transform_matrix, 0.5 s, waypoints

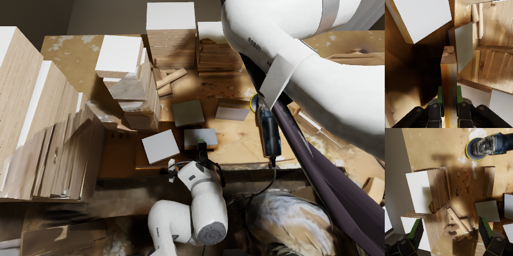R 661 -224 393, 34 -13 -93, -93 10 -36, 88. L 461 -87 69, 83 0 -56, 56 0 83, 20. Camera 217 -28 822, 38 -4 -92, -5 -100 2
right matrix: -0.140 -0.929 0.343 0.661 -0.986 0.101 -0.129 -0.224 0.085 -0.356 -0.931 0.393; gripper: 0.088
left matrix: -0.004 0.562 0.827 0.461 1.000 0.002 0.003 -0.087 0.000 0.827 -0.562 0.069; gripper: 0.020

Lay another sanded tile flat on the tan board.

left matrix: -0.005 0.563 0.827 0.460 1.000 0.002 0.004 -0.087 0.001 0.827 -0.563 0.038; gripper: 0.037
